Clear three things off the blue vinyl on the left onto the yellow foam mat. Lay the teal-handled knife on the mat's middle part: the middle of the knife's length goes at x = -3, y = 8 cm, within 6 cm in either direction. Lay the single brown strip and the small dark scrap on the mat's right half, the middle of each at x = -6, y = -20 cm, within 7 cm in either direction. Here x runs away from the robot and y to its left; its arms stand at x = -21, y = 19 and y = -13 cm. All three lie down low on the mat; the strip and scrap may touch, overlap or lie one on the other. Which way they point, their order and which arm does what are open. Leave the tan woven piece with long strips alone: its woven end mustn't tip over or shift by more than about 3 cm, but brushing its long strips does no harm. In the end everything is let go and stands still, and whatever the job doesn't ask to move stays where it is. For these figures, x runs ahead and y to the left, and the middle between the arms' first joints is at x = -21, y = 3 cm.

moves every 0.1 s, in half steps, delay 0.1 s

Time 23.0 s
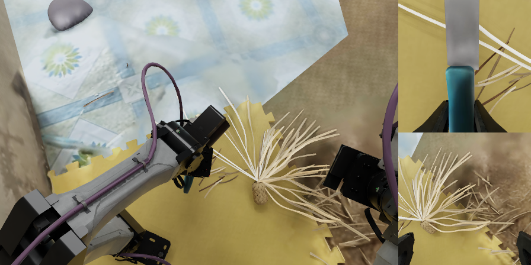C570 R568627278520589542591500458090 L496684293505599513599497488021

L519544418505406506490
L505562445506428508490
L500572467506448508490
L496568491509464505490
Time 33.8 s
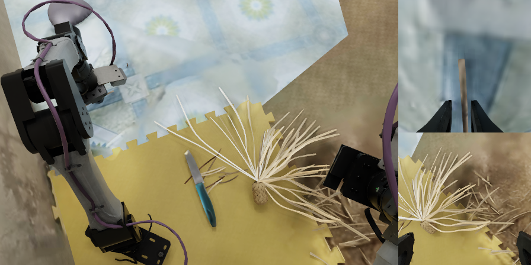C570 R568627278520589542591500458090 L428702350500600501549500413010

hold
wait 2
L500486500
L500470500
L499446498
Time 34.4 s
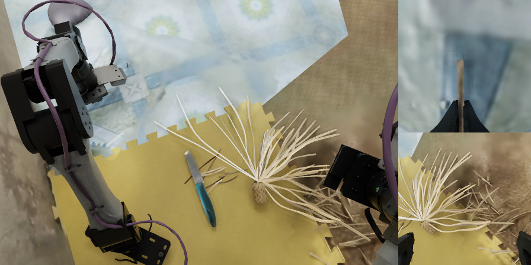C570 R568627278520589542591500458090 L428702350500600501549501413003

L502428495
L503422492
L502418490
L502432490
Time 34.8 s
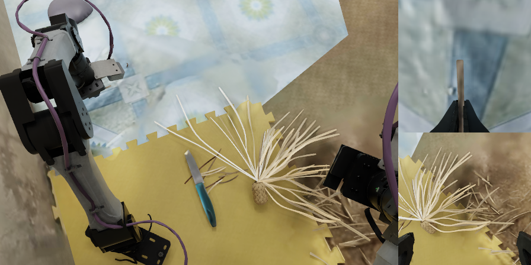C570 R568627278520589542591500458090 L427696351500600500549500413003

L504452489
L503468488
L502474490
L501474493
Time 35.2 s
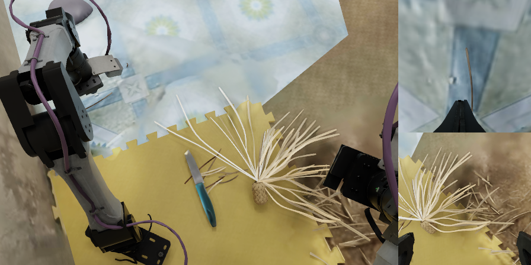C570 R568627278520589542591500458090 L427692351500600499549499413000

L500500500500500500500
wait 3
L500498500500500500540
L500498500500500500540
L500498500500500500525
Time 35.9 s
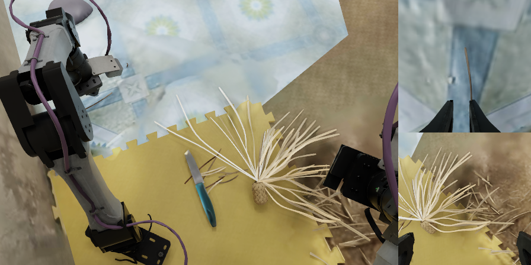C570 R568627278520589542591500458090 L427692351500600499549499413026

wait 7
L502504495500498500500
L502510490500494500500
L503514488500492500500
L505516482497490499500
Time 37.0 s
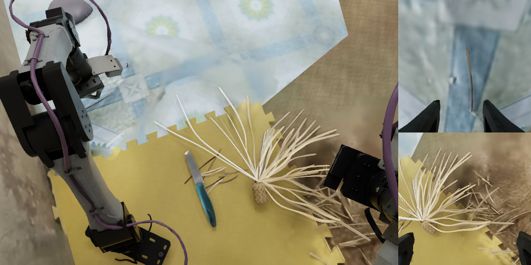C570 R568627278520589542591500458090 L427692351500600499550499413039

L503514483500490500500
L504514485500488500500
L503514483500488500500
L502508486503488501500
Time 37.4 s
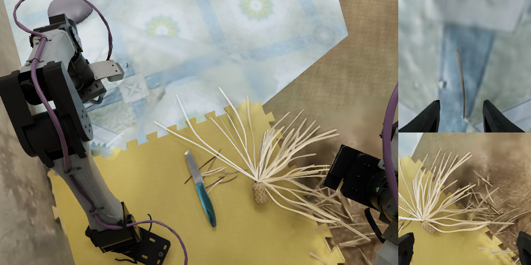C570 R568627278520589542591500458090 L428695349501600497552497415039

L502508486503488501500
L502508490503490501500
L500504496505492502500
L500502500505494502500
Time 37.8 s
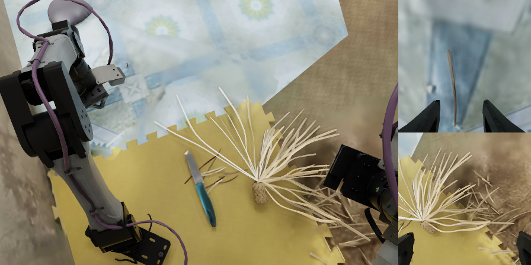C570 R568627278520589542591500458090 L428699346501600496556496417039

L501504497505496502500
L501506497
L500506496
L501508497
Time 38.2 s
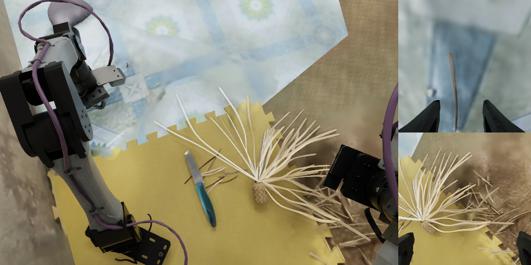C570 R568627278520589542591500458090 L428700346501600497556497417039

L501510497
L500510496
L502514495
L502516495
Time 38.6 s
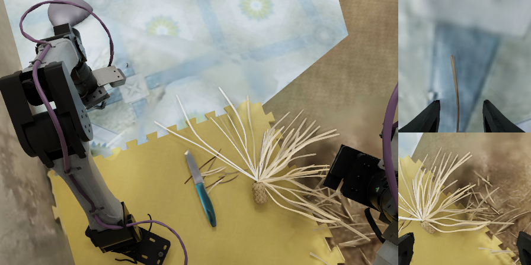C570 R568627278520589542591500458090 L428701347500600499556499417039

L503520492
L502522490
L504524489
L504526489
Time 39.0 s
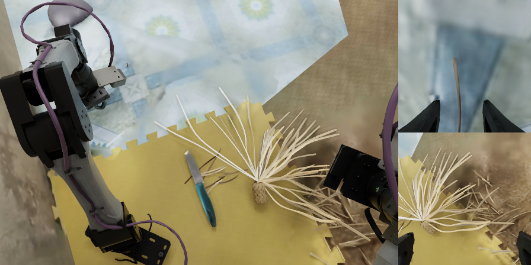C570 R568627278520589542591500458090 L428702347500600500556500417039

L504530489
L503532488
L500500500500500500500
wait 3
L500502500500500500461
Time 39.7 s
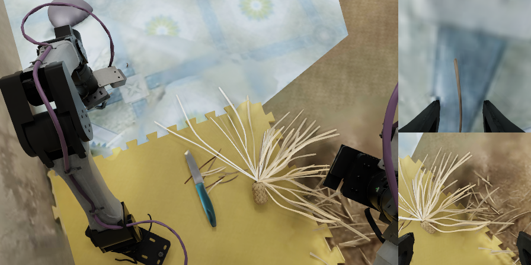C570 R568627278520589542591500458090 L428702348500600500556500417039

L500502500500500500461
L500502500500500500483
L500502500500500500490
L500502500500500500490
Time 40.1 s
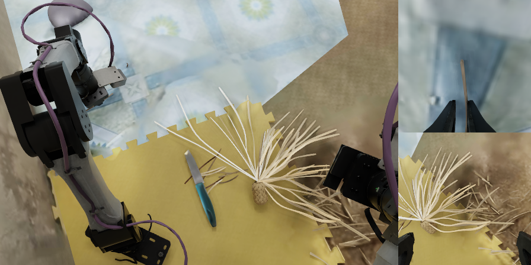C570 R568627278520589542591500458090 L428702348500600500556500417010

L500502500500500500490
L500486500
L500470500
L500446500
L501428497
L502420495
L503418492
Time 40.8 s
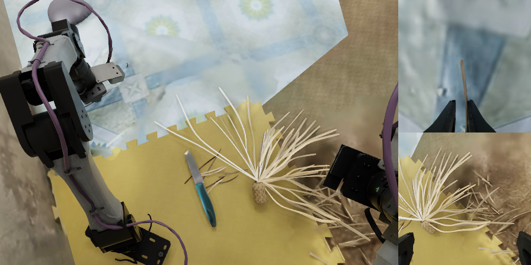C570 R568627278520589542591500458090 L428698349500600500556500417010

L502436490
L504456489
L504472489
L503476492
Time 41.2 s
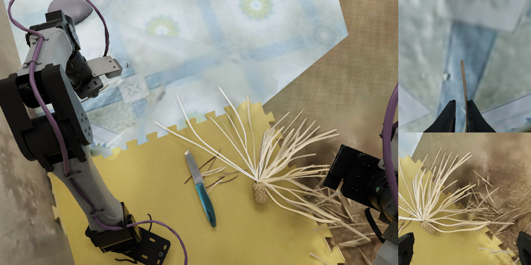C570 R568627278520589542591500458090 L428692349500600499556499417010

L502476495
L501476497
L501476497
L501476497
L501476497
L501476497
L501476497
L502478499
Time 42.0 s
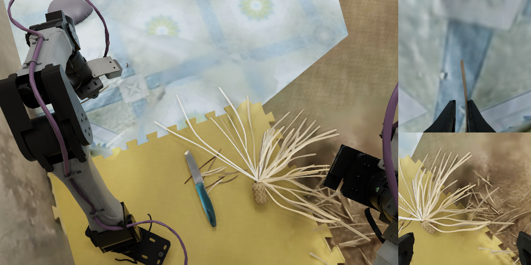C570 R568627278520589542591500458090 L428691348500600499556499417010

L500484500
L499494498
hold
hold
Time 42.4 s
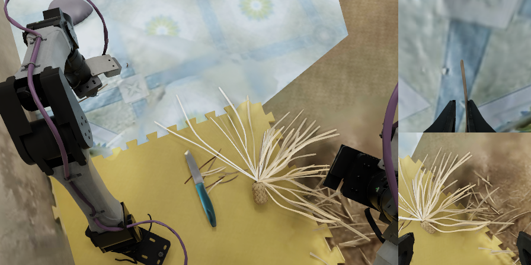C570 R568627278520589542591500458090 L428689348500600500556500417010

L511496490
L521490484
L541484465
L555482452
L578484439
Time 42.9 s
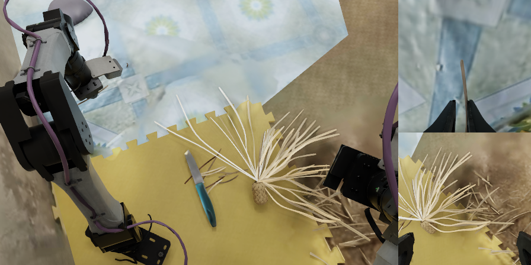C570 R568627278520589542591500458090 L430686344500600501556501417010

L589486432
L602492421
L608498414
L613504412500492500490
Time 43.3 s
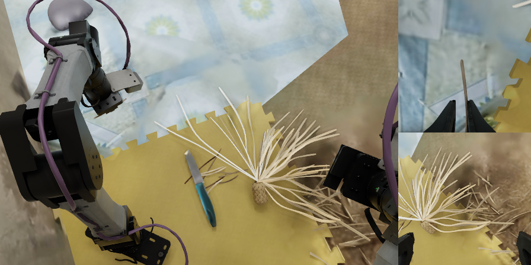C570 R568627278520589542591500458090 L445682332500600500554500416010

L613508412502490499490
L611510412502488499490
L610510411500488500490
L610510411500486500490
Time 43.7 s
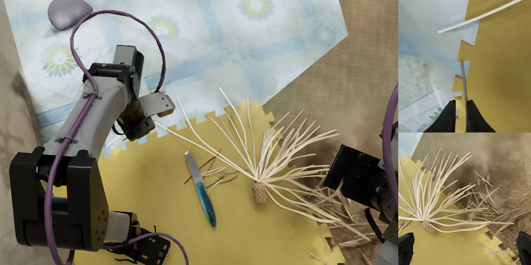C570 R568627278520589542591500458090 L465681316499600501552501414010

L611512406500484500490
L606512402498482501490
L605512400496482502490
L604512401496480502490
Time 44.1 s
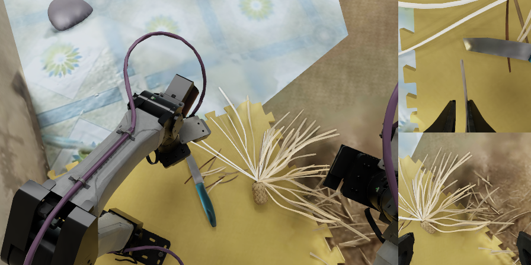C570 R568627278520589542591500458090 L485681301500600502549502413010

L604514401495478504490
L602514401495476504490
L602514406497476504490
L611510412499476503490
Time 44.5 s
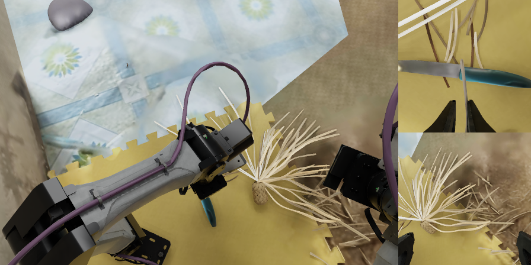C570 R568627278520589542591500458090 L503681284500600501548501412010

L617508416501478502490
L623510418501478502490
L622514416501480502490
L620516417501482502490
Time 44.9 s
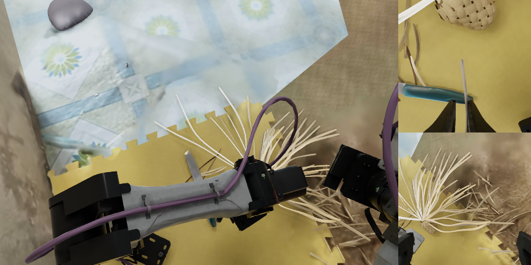C570 R568627278520589542591500458090 L522681268499600501550501414010

L621518419501484502490
L621520423502484504491
L620526426500486504490
L606540435501488506490
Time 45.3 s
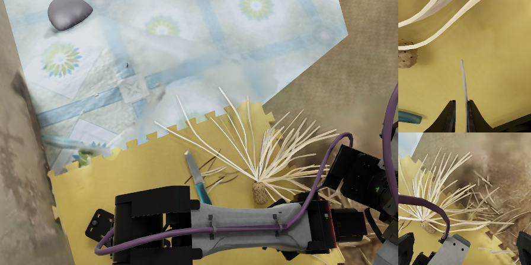C570 R568627278520589542591500458090 L544682255501600501553500415010

L592552441502490508491
L563568455501492511490
L546580465501494511490
L519578480502494510490
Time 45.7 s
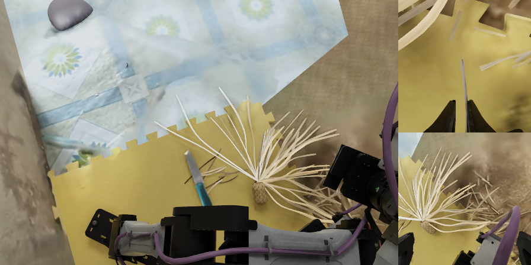C570 R568627278520589542591500458090 L560687246501600501555500416010

L512572488501496506490
L509560491
L507556492
L499558494
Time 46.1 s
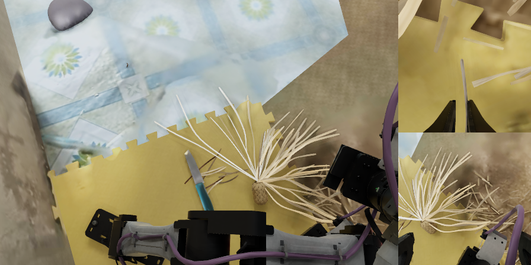C570 R568627278520589542591500458090 L563693245500600501556501417010

L493560494502498508490
L491556495502498508491
L493552494502498508491
L491548495502498508490
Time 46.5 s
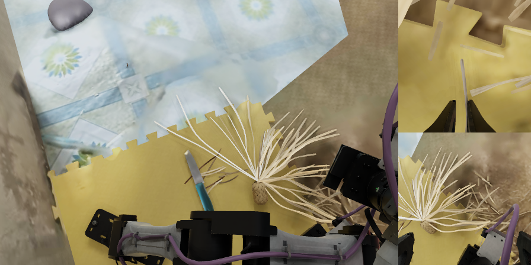C570 R568627278520589542591500458090 L563696245501600501556501417010

L491544495502500508490
L490542493502500508491
L489540494502500508491
L489540496502500508491
L489542494502500508491
L489542494502500508491
L489540494502500508491
L489540494502500508491
L489540494502500508491
L489540494502500508491
L489540494502500508491
L489540494502500508491
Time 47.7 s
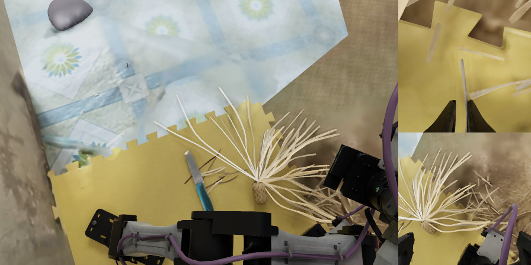C570 R568627278520589542591500458090 L563697244501600501557501418010

L489536496502500508491
L495522498
L497512499
L497512499
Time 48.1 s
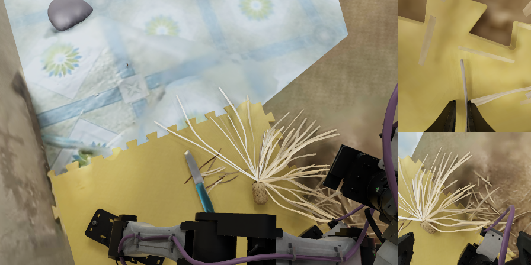C570 R568627278520589542591500458090 L562700244498600502556502417010

L497512499
L497512499
L497512499
L497512499
L497512499
L497512499
L497512499501500502531
L497510499501500502531
L499512498500500500523
L509514482492502497500
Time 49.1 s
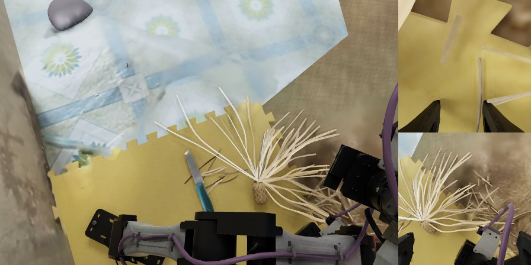C570 R568627278520589542591500458090 L560700247495600506557508418039

L510514480492502497500
L510514480492502497500
L509496481492502497500
L509480481492502497500
L502450486491502495500
L496420491493500494500
L460398514495494494500
L429378538497488493500
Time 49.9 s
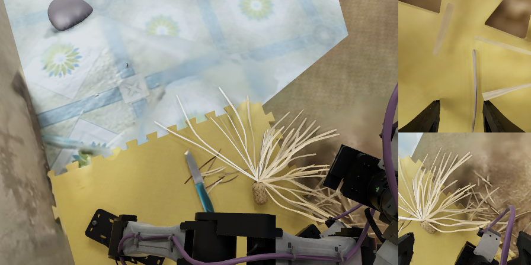C570 R568627278520589542591500458090 L559698245494600504557507418039

L397390559498480490500
L382418578498474490500
L379452590498472492500
L391470593499472489500
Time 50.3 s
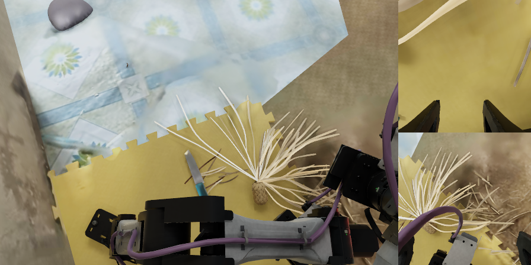C570 R568627278520589542591500458090 L542687254493600503564506424039

L407472599501474484500
L416470603503476483500
L419470611503478483500
L422472616504480485500
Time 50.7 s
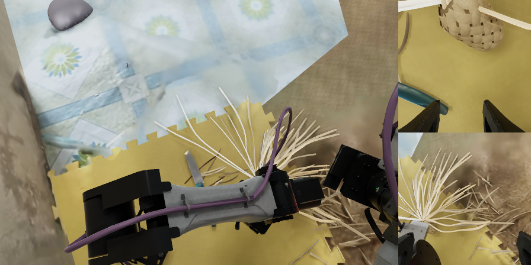C570 R568627278520589542591500458090 L523686270493600501578506437039

L420476617505482487500
L420476617506484489500
L420478617506486489500
L419478620508486489500
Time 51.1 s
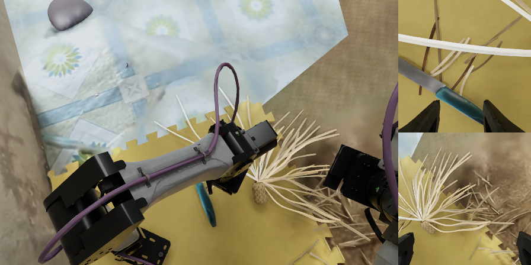C570 R568627278520589542591500458090 L508686289496600500588504453039

L421478619508488489500
L422478621508488489500
L426478625509488491500
L430478632509488491500
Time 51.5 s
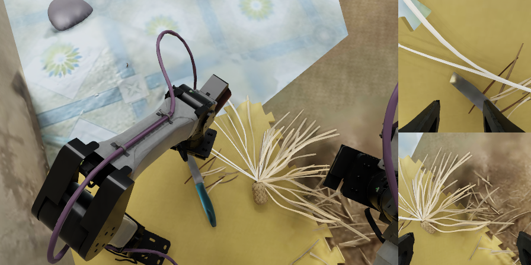C570 R568627278520589542591500458090 L493686308497600500594503467039

L430478634512488492500
L426476634512488492500
L423476633512486492500
L423476633511484495500
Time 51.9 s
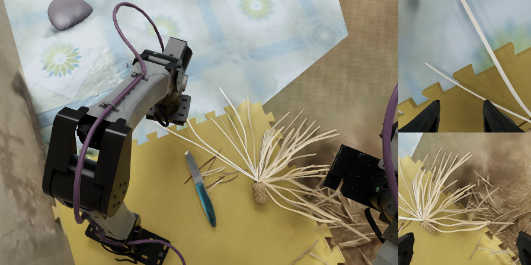C570 R568627278520589542591500458090 L479686329498600501598502480039

L422476630509484496500
L421476623509484496500
L417476621506482495500
L416476617505480496500
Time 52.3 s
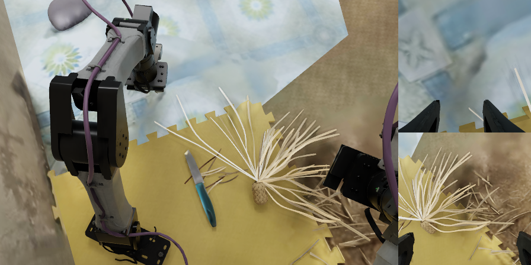C570 R568627278520589542591500458090 L466687351498600505600502493039

L419482611505484496500
L423488600503486496500
L436498576500494496500
L447502562
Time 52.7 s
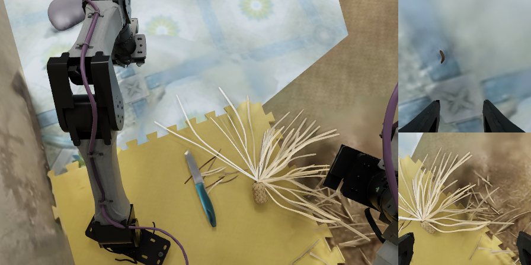C570 R568627278520589542591500458090 L452689371498600507600501505039

L466504536
L479500521
L490488507
L495478504
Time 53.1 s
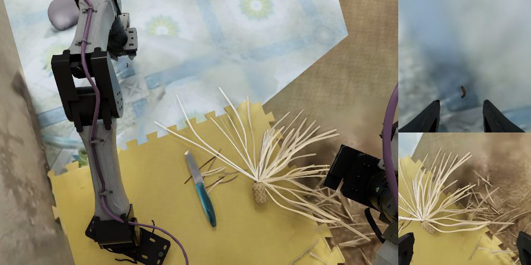C570 R568627278520589542591500458090 L447694378499600505600501506039

L494472505
L494472507505502497500
L494472507505502497500
L494472507505502497500
L494474507505502497500
L494474507505502497500
L493474508505502497500
L494474507505502497500
L494474507505502497500
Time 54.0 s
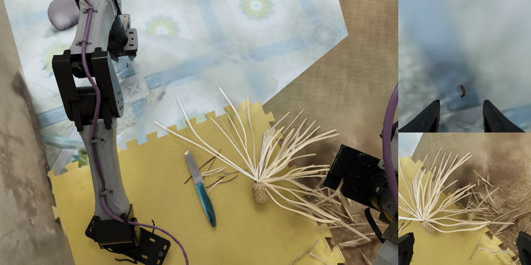C570 R568627278520589542591500458090 L447694377499600504600501505039

L494474507505502497500
L494474507505502497500
L494474507505502497500
L494474507505502497500
L493474508505502497500
L494478507
L495484504
L498488501
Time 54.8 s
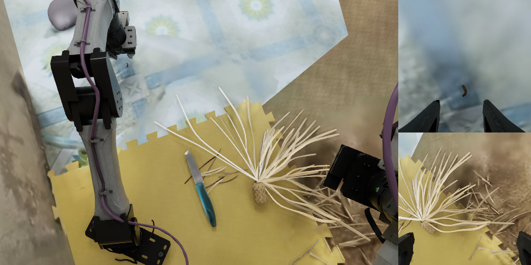C570 R568627278520589542591500458090 L446692378499600505600500505039

L499488503
L499488503
L499488503
L499488503
L499488503
L499488503
L500494500502500499500
L501500497499498498500
L502504495497498499500
L504510494495498498500
L505514491493496499500
L504516489491496500500
L504514489493496499500
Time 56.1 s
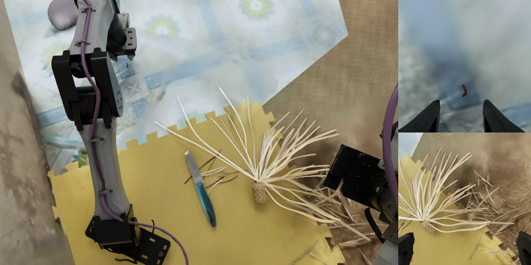C570 R568627278520589542591500458090 L446694377500600503600500505039

L503510492493494499500
L501508493493494499500
L502512495496496500500
L502514495
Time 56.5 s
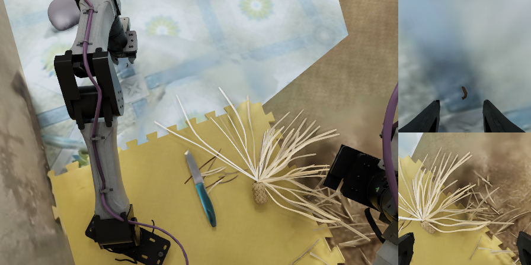C570 R568627278520589542591500458090 L446697376500600499600500507039

L502512495
L502516495
L501520497
L500516500
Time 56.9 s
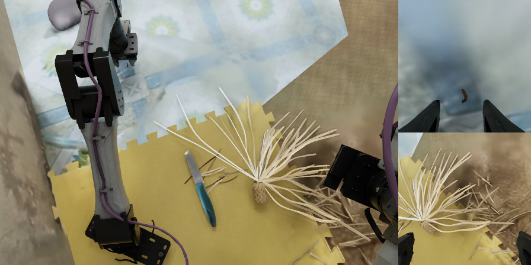C570 R568627278520589542591500458090 L447698375500600498600500507039

L501516502
L500520500
L502520499
L502520499
